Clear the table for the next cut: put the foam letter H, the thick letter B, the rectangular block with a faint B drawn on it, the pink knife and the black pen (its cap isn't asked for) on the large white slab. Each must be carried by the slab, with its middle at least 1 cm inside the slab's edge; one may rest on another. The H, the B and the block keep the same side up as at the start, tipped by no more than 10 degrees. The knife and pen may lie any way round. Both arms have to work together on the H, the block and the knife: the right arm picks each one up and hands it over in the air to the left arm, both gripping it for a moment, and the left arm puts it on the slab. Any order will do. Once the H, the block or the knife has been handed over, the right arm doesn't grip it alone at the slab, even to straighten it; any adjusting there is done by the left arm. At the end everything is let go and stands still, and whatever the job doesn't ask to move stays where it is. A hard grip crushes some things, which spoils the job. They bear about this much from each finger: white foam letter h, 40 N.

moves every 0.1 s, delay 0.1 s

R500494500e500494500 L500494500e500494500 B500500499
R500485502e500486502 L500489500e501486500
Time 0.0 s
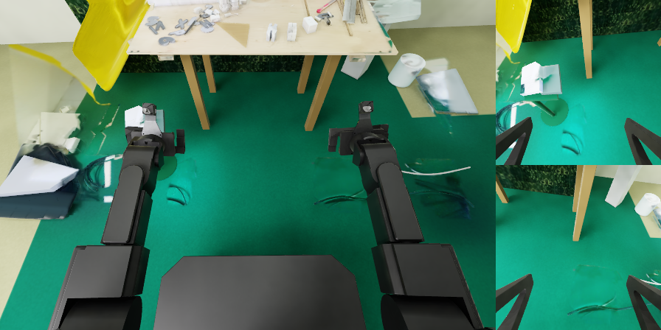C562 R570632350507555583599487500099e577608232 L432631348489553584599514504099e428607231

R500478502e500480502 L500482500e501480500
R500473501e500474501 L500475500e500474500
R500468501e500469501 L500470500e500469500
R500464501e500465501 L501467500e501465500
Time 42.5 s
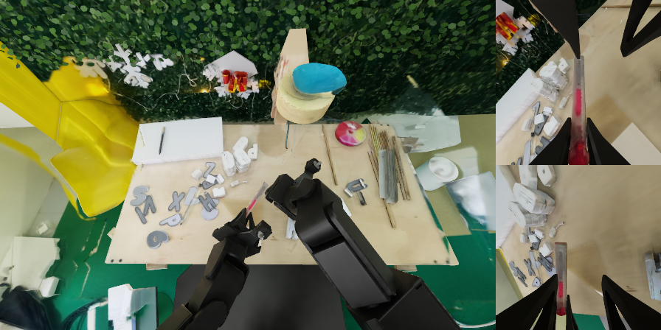C562 R516638296463587532579547462061e580608230 L493644293524542587571553455017e425605205

R533501487498477485500 L445496537499492495490
R548505511498476483500 L448491545500490493490
R556509523497476484500 L446494544498488492490
R564515524496478483500 L447497542497487491490
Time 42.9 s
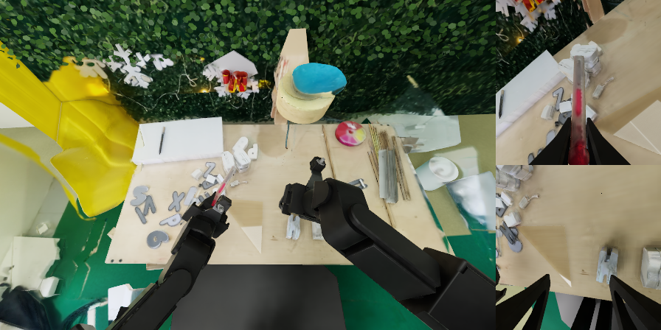C562 R528639294470594518594532489063e598599239 L475644306518544588581544461017e417602209

R569521517494479481500 L446498542497487492490
R568522508494480481500 L445500542496487492490
R567521507495481482500e534458521 L443501541496487492490
R553524502495486486500e523468517 L442500542496486493490
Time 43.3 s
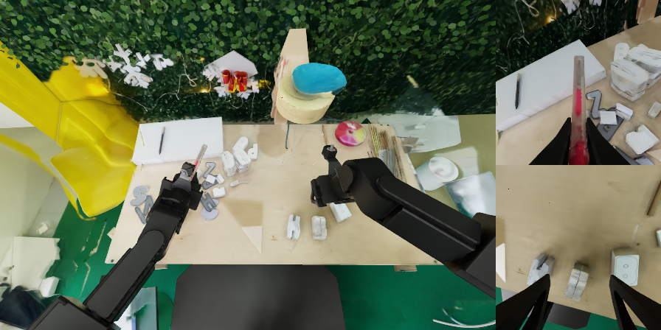C562 R551645300487599505597511522063e614585250 L456642323510546588593528475017e413601216

R543526504497491489500 L442502541495486493490
R523523500497496494500 L443501540495487491490
R510519497497500497500 L442502539495486491490
R503510500 L441503539495486493490
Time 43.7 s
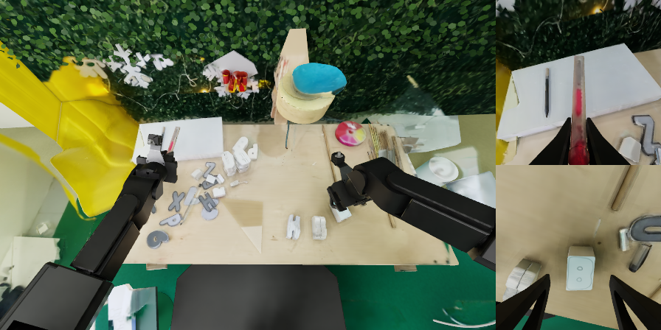C562 R566654301500600501594500533063e620578254 L433642341501551586599510493017e411600229

R500505499 L445505538495487492490
R500502498 L455513531496490494490
R501502499 L463521524496492496490
R501501499e501495505 L479530511496495498490
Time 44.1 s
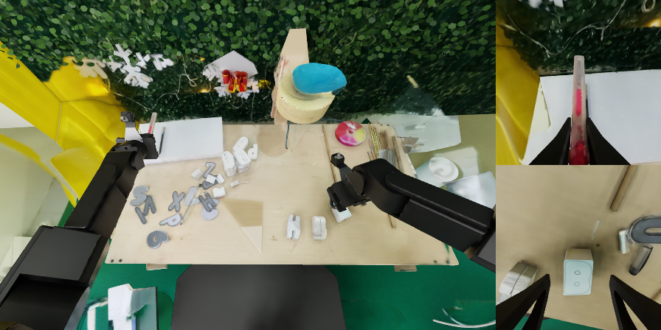C562 R566655301500600500594500533063e619578254 L418645355496555583600501504017e410598240

R501501499e501495505 L489532505497497500490
R503500501 L499528499497499499490
L504523498497499499490
R502500500 L506514498
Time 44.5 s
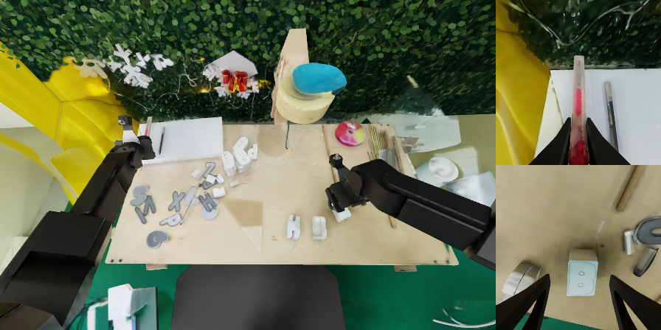C562 R565655301499600499594501533063e619578255 L413653357493556582600500508017e411597246

L505509499
L505504500
L505503500
L506502500
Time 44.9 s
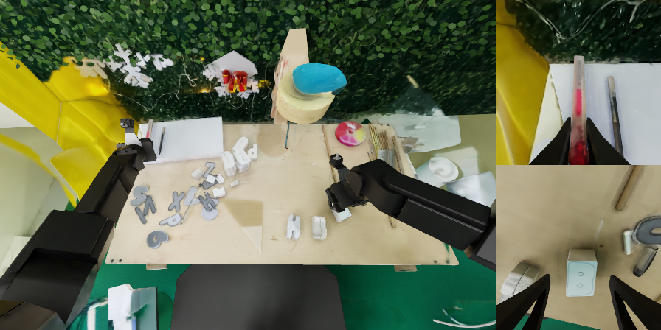C562 R565655301499600499594501533063e619578255 L413655357492557582600500509017e412597247

L506502499
L506502499
L505502499
L503501499
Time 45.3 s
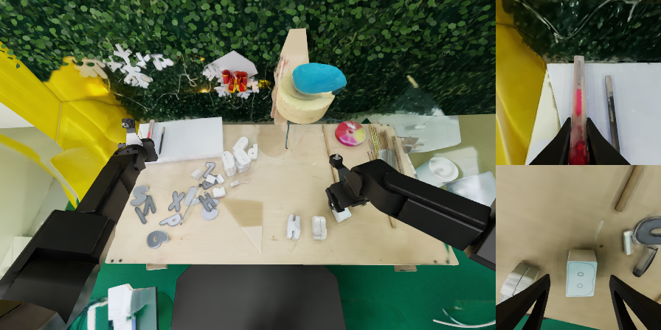C562 R565655301499600499594501533063e619578255 L414655357493557582600500508017e412597247

hold
hold
hold
R500502500 L500500499500500500521
R500506501 L500500499500500500521
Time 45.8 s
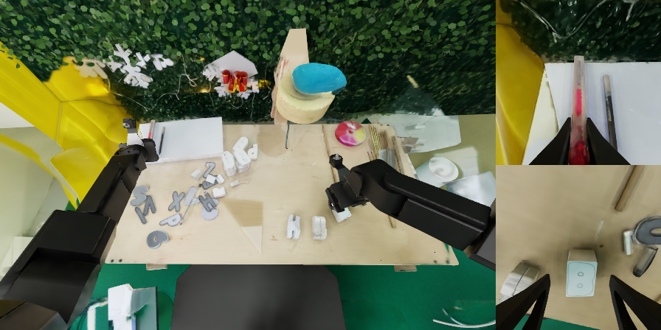C562 R565655301499600500594501533063e619578255 L414655357493557582600500508021e413598247

R502513501 L500500500500500500515
R503519500
R499517499499502500500 L500498498
R498514497 L500496497
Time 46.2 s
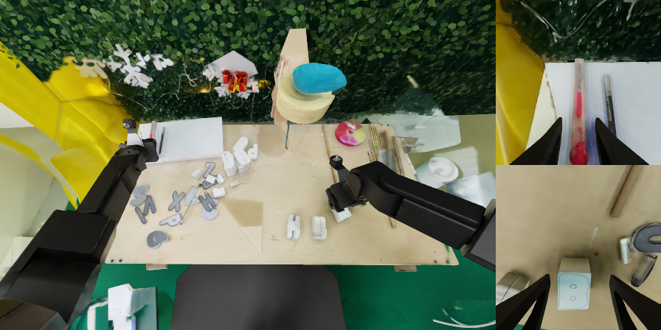C562 R566660303500600501594500533063e618578255 L414656357493557582600500508035e413598246

R499508497 L501487492
R500505496 L500480485
R499503496 L501470477
R498502496 L495462473503500501500
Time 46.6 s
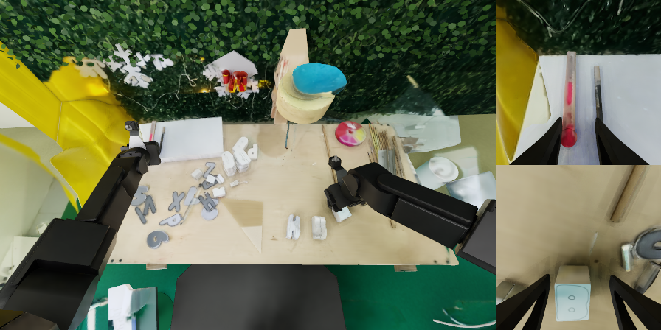C562 R566662303500600501595499532063e617580256 L418653350494560580600500507035e412599239

R498502496 L504460469505503503527
R498502496 L517463468506505504527
R498502497499500500462 L534469467507509506515
R499501497499500500462 L542472467508511507500
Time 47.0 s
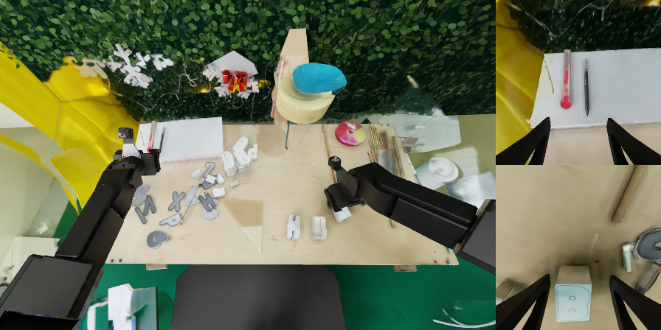C562 R566662303500600501595500532048e617580256 L424642337495555583600506502062e409599224

R500501497499500500477 L549476466507512507500
R500500498 L551477465507512507500
R500498498 L553478465507512506500
R500496499 L555479465507512505500
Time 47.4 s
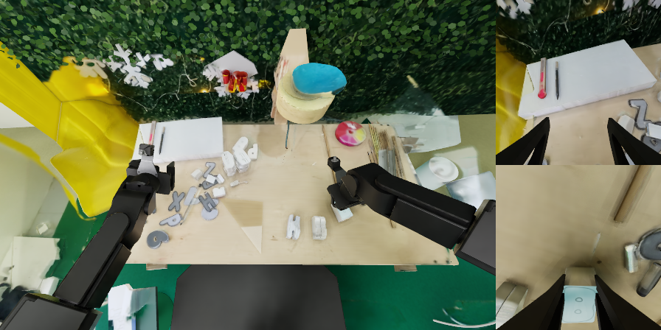C562 R566662303500600501595500532029e617580256 L442636323502548588597520487062e411599212

R500485499 L555479464507512505500
R500474499500500500507 L553479464506511505500
R489464501503501503500 L552479464506511505500
R484460503504504505500 L552479464506511505500
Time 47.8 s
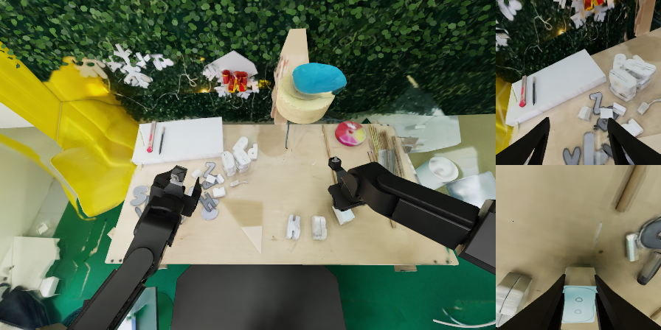C562 R565657301501600498596500529029e617580255 L463629310511540591590534474062e414600204

R464465502505510510500 L552483464505511505500
R450472499505515514500 L551485464505511505500
R436480491504517517500 L549496466505511505500
R428480489505518519500e468533487 L548507468505511505500
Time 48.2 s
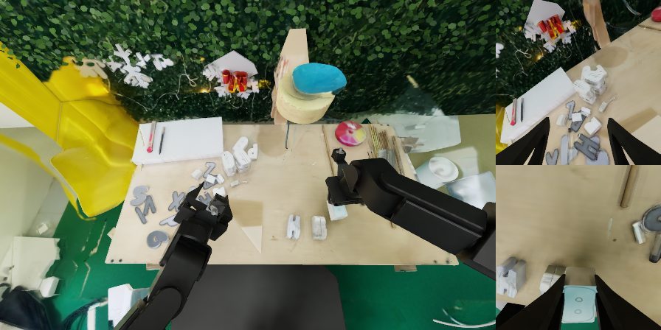C562 R552649300488599504599511506029e614584251 L483624296522533592581546464062e419601198

R433480483505519519500e467534478 L544522472503510505500
R439480479505519518500 L540534473501509506500
R442481483505520518500 L528531479500507506500
R444480491505520519500 L519523485499505504500
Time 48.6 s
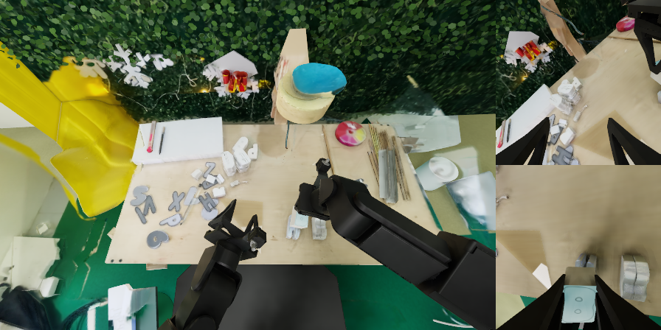C562 R528645292469594516591534477029e598598241 L500632287532530590572554457062e425603196

R453480514505520517500 L507511493
R460482527504520516500 L502505497
R474487529504515511500
R480489523502510509500 L503501497
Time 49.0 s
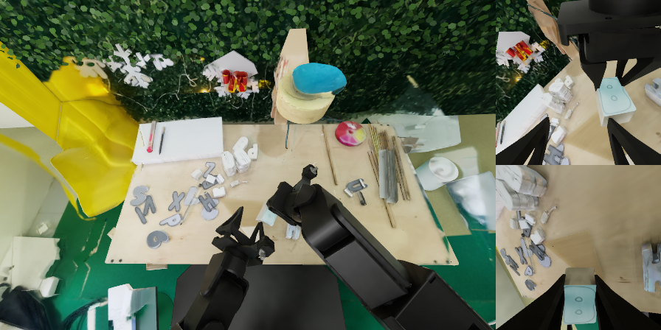C562 R510639298456584532573554459029e581608231 L501634286532530590570556456062e427603196

R494496512501505503500
R504499508
R504498505
R505498505
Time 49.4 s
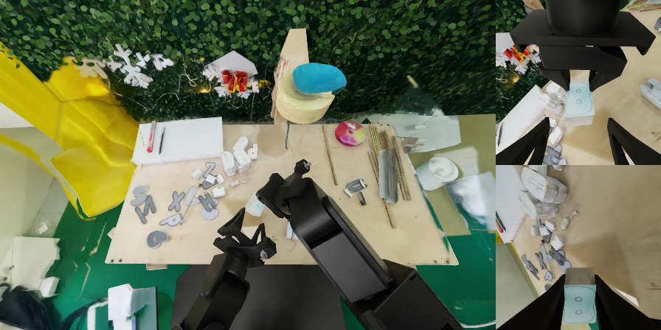C562 R507639300454582533570557456029e574610230 L501634286533530590570556456062e427603196

R505498505
R504498504
R503499502
R502499501
R502499501
R502499501
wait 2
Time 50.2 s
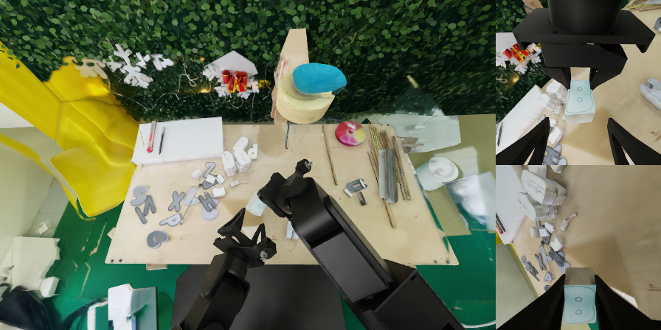C562 R508639301455582534570557456029e575610230 L501634286533530590570556456062e427603196

hold
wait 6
L502502504
L503504508
L505508515
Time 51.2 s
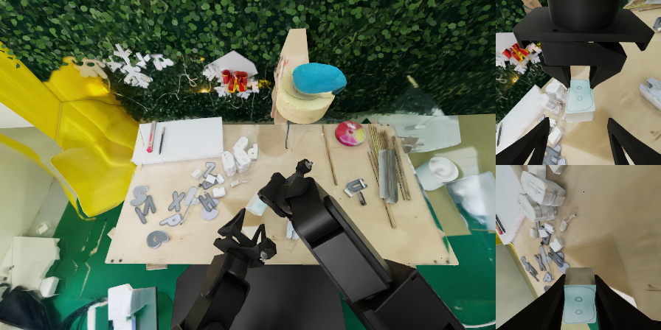C562 R508639301455582534570556456029e575610230 L501635286533530589570556455062e428604197

L507507523501498499500
L506505522
L504504516
L501502510
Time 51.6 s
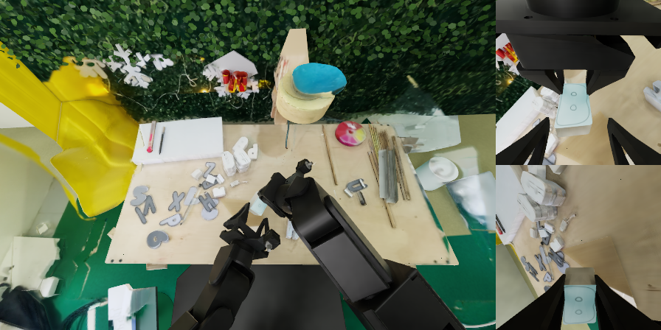C562 R508639301455582534570556456029e575610230 L504639291533531589570556455062e431606201

L500499508
L500497507
L500496507
L500496507
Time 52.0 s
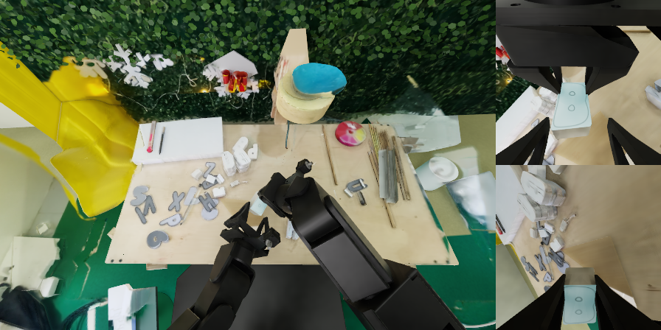C562 R508639301455582534570556456029e575610230 L504639292532531590570556456062e431606201

L501497505
L500498502500500500463
L500499500500500500463
L499498501500500500477
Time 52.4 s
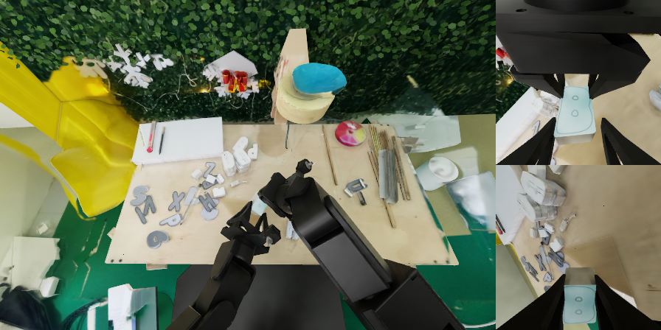C562 R508639301455583534570556456029e575610230 L504639293532530590570556457032e432606202

R499498500 L500499500500500500494
R499498500 L500499500500501500494
R499498500 L500500499500500501494
L500499499500500501504
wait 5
R500499500500500500520
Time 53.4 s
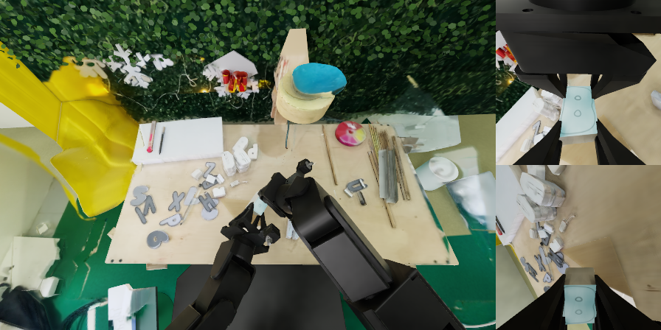C562 R508639301455583534570556456029e575610230 L504639293532530590570556457032e432606202

R499499500500500500520
R500499500500500500511
hold
hold
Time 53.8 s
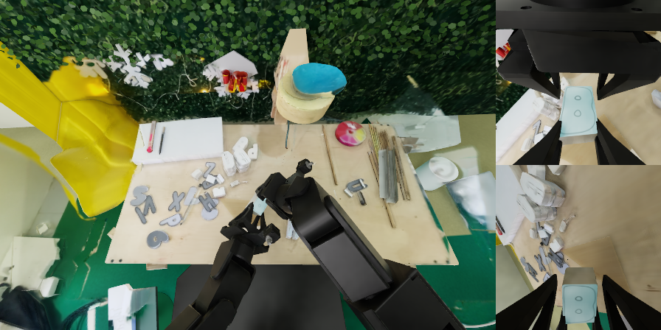C562 R508639301455583534570556456048e576609231 L504639293531530590570556457032e431606202

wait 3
R502497500 L499499500
R505495500 L499499499
R514491498499499498500 L493500496
R522486496499498497500 L487500492
R527491495498494491510 L472503498
R527502490495490485510 L459501509499499499500
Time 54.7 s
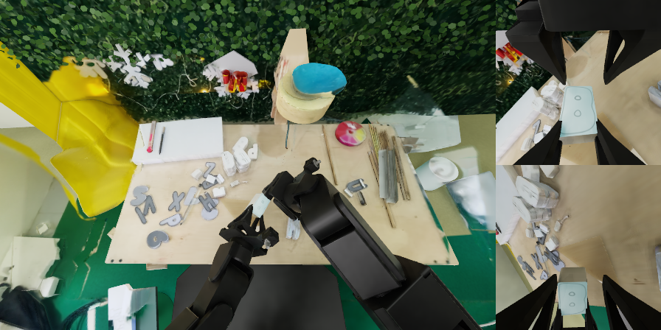C562 R516637299459587528574549454052e582606237 L501640291533531589570555455032e428605202

R524511488493485481506 L449498528500495497500
R523516487491484478500 L448495541500492494500
R523522486490485477500 L450493549499489491500
R525527487489485477500e507477545 L450496549497487490500
